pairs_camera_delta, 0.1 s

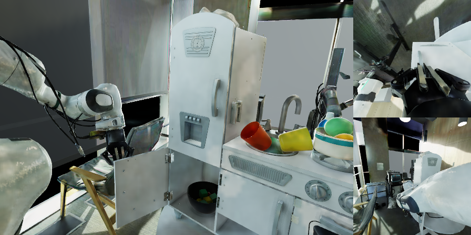R -218 210 811, 18 98 -9, 80 -9 60, 13. Camera 265, 4 -97 -25

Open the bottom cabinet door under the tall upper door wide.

position x=-8 y=-5 z=+15 rotation rx=+0.2 ry=+2.2 rz=-2.0 grip=-13
